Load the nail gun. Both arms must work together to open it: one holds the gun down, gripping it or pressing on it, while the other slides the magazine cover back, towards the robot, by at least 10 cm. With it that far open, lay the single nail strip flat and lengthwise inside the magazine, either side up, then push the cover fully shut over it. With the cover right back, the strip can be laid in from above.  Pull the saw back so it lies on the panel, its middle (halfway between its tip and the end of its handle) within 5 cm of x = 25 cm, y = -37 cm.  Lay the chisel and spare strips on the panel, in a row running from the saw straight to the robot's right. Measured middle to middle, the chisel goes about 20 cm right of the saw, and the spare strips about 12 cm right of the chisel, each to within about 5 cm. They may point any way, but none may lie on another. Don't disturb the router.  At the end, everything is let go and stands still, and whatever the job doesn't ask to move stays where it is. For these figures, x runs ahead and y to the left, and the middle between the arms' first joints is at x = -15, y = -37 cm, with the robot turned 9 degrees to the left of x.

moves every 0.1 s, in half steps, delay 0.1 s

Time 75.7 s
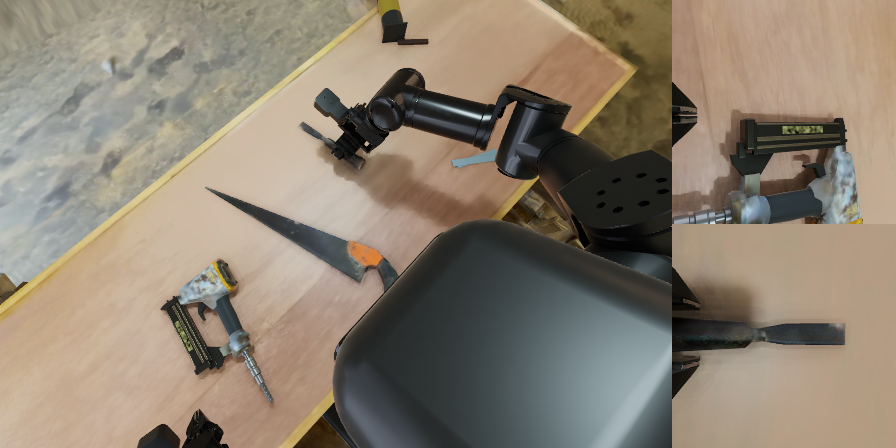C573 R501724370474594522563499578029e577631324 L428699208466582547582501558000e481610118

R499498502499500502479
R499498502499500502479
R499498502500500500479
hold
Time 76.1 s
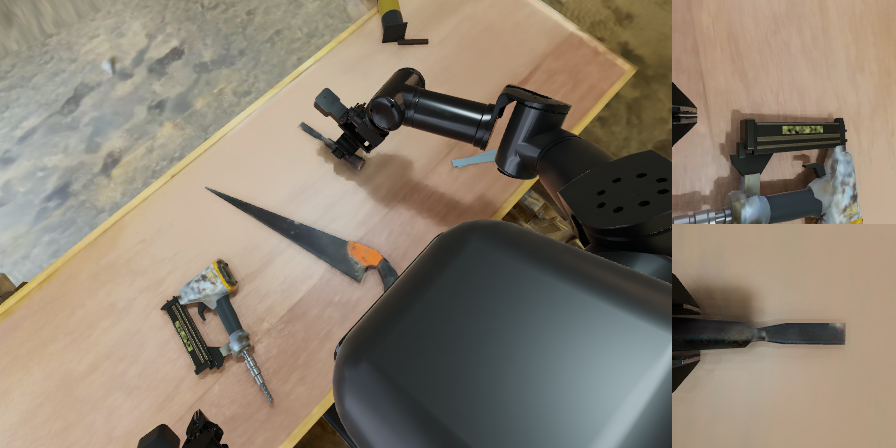C573 R501724370474594521563500578029e577631324 L428699208466582547582501558000e481610118

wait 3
R499482502
R498466499
R514458472
R533462444
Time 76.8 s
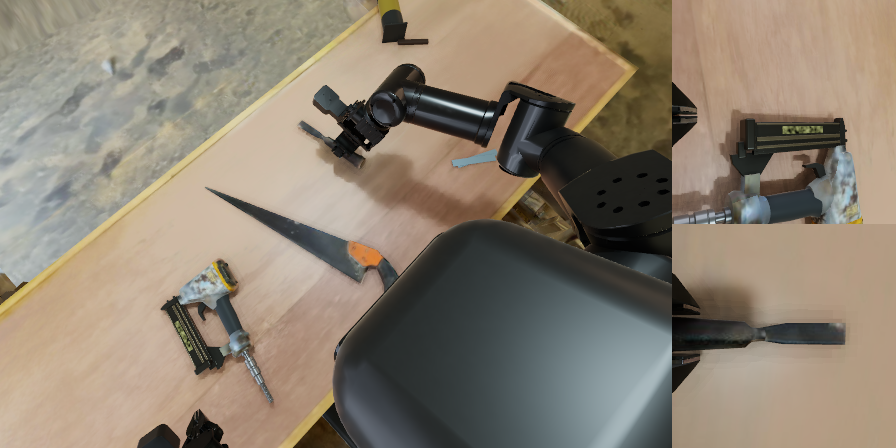C573 R501719369474594522563499578029e580630324 L428699208466582547582501558000e481610118

R558488404
R566500385
R571508374
R570508375e594506444
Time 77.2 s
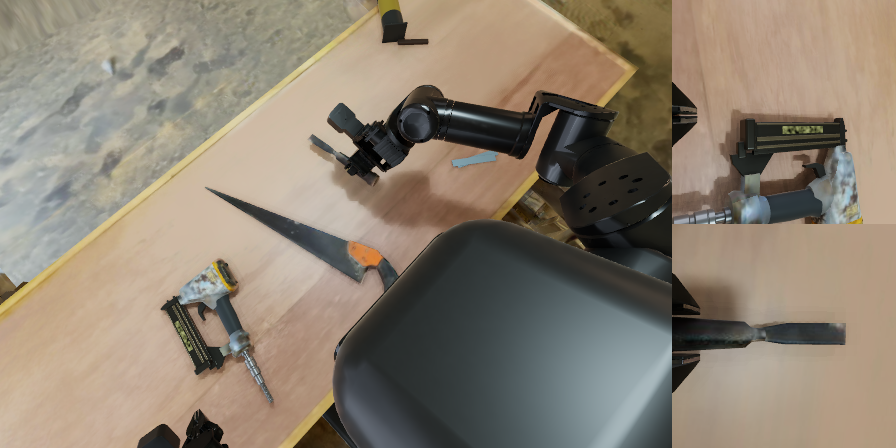C573 R512715348473594523563499578029e598631318 L428699208466582547582501558000e481610118

R556522403e565510450
R540536431
R523536467
R512532484
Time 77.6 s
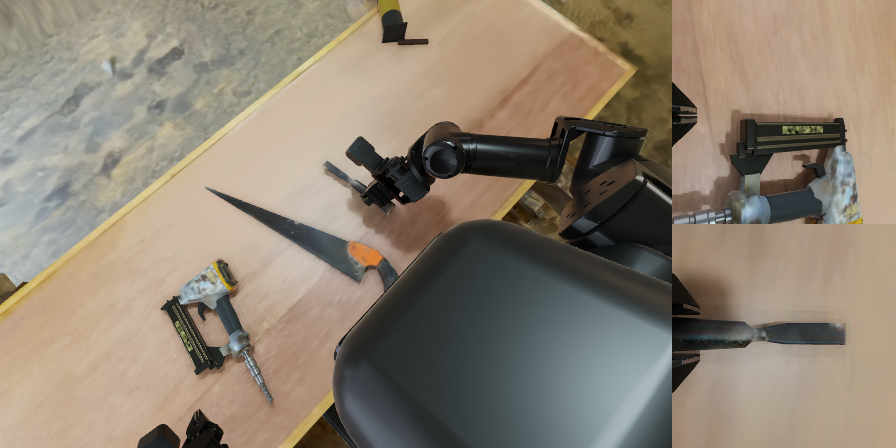C573 R520719335474594522563499578029e608632311 L428699208466582547582501558000e481610118

R504522495
R504514495
R501508496499500502518
R501504496499500502518
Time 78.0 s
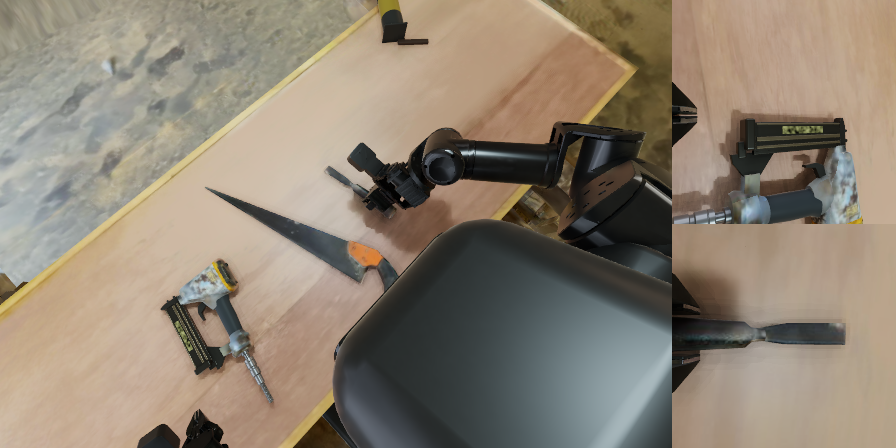C573 R520723334473594522563500578031e608633310 L428699208466582547582501558000e481610118

R502504494498500499515
R505504494
R504504495
R503502497
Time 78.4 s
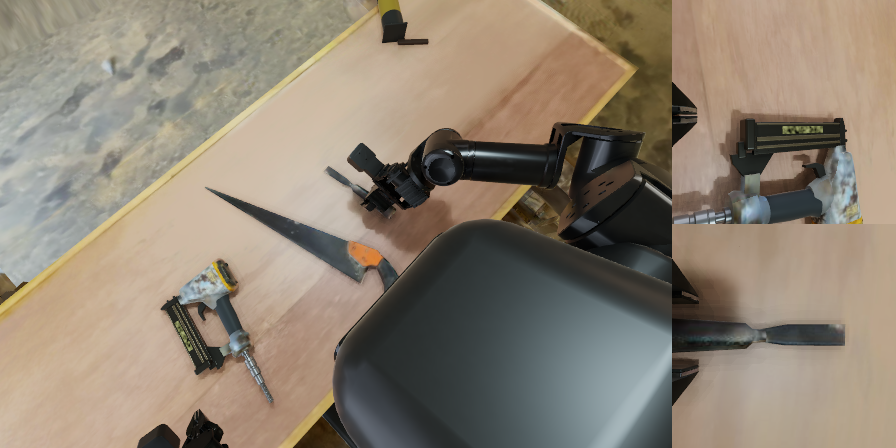C573 R520723334474594522563500578046e608633310 L428699208466582547582501558000e481610118

R503502497
R503502497
R503502497
R503502497
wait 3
R501484498
R501466498
R519440512501494498500
R541424520500486497500
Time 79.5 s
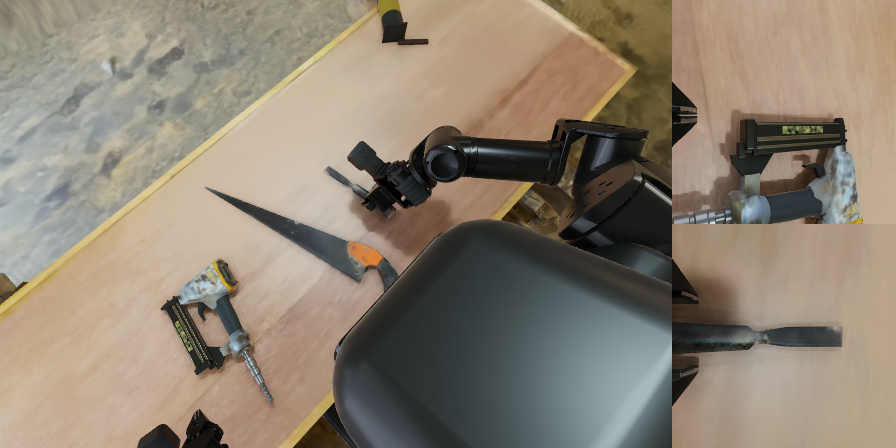C573 R521718333474594520562500578046e609630312 L428699208466582547582501558000e481610118

R581450542501472490500
R611482550500460484500
R630498555499456480500
R631500551496456480500
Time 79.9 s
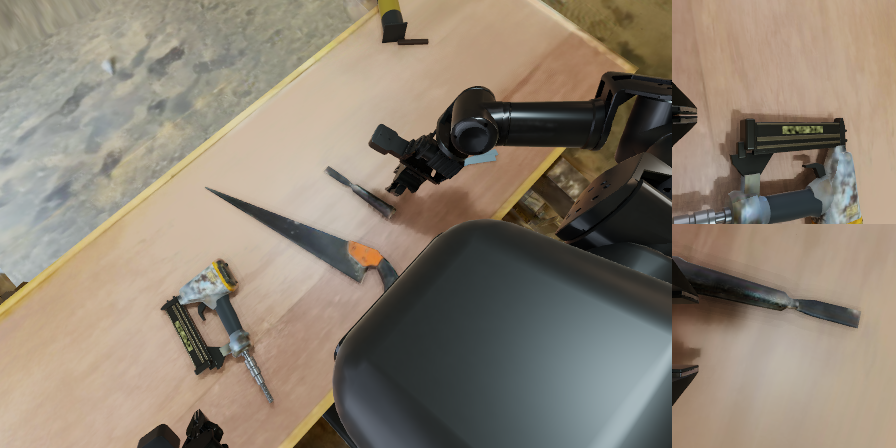C573 R541710342478597512538498592046e618611319 L428699208466582547582501558000e481610118

R632500552499458480500
R632502552499458480500
R633504548497456479500
R633502548497456479500
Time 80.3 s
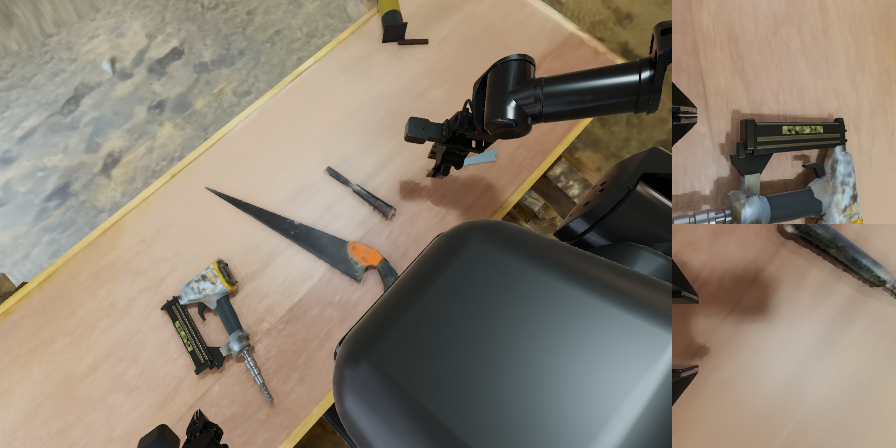C573 R564710352486599505510497599046e622595323 L428699208466582547582501558000e481610118

R628502546497460482500
R623504545497462482500
R591504530498474487500
R559502517499484492500
